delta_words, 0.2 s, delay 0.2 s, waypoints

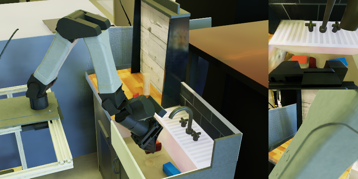R 55 724 901, 64 71 29, 40 1 -92, 25. Camera 761, 0 48 88, 100 0 0

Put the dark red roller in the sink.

R left 2 down 11 near 3 cw 3 tipleft 1 close 25
